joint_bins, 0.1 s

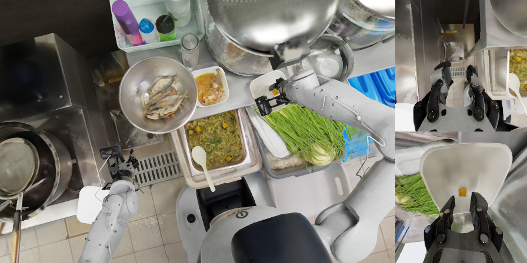R joints -136 53 110 -95 -32 -34 17, 448 -300 58, 14 8 -99, 98 12 15, 35. L joints 86 -13 -61 -122 12 30 -21, 400 328 47, 66 -10 -74, -9 -99 5, 32. Camera 344 61 1222, 5 -2 -100, -31 -95 0

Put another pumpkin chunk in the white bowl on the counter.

133 140 132 121 152 130 145 76 128 128 128 128 128 128 128 69
